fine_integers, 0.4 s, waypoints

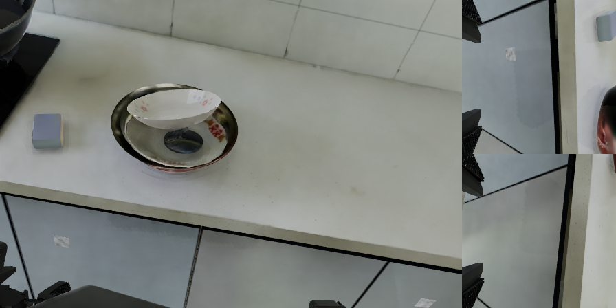R 364 -223 -68, 79 13 -60, 17 -99 1, 82. L 374 222 -63, 80 -14 -58, -15 -99 4, 82. Camera -18 -27 708, 71 -5 -70, 9 -98 17
36394,-22322,-6765,-27437,-2369,-13676,8240,37383,22213,-6313,26975,-1664,13828,8240

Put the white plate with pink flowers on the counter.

38034,-22179,-3770,-27460,-3950,-13564,7570,37383,22213,-6313,26975,-1664,13828,8240
